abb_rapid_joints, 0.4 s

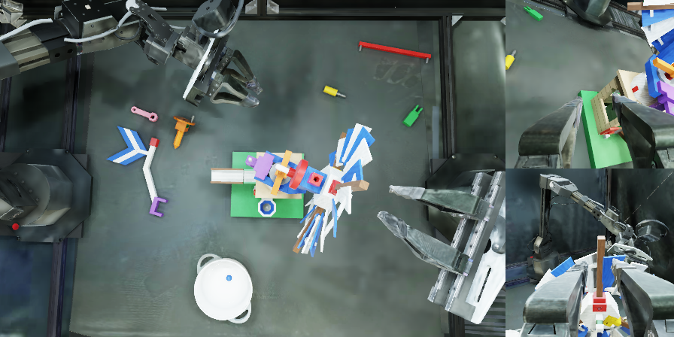R joints 36 -39 50 -102 62 107, -4 -145 368, 39 91 9, 92 -40 -1, 21. L joints 44 15 17 97 -62 -95, 178 6 172, -38 -85 -36, -85 18 49, 28. Camera 2 -4 694, 9 2 -100, 1 -100 -2
T_ROB_R: MoveAbsJ [35.6,-39.0,50.5,-102.3,61.8,107.2], vmax, fine, tool0;
T_ROB_R: g_MoveTo 21.0;
T_ROB_L: MoveAbsJ [44.1,15.4,17.5,97.0,-61.5,-95.4], vmax, fine, tool0;
T_ROB_L: g_MoveTo 27.6;

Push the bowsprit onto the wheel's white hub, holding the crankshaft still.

T_ROB_R: MoveAbsJ [37.7,-39.9,51.0,-101.6,63.7,106.3], vmax, fine, tool0;
T_ROB_R: g_MoveTo 21.6;
T_ROB_L: g_MoveTo 28.2;
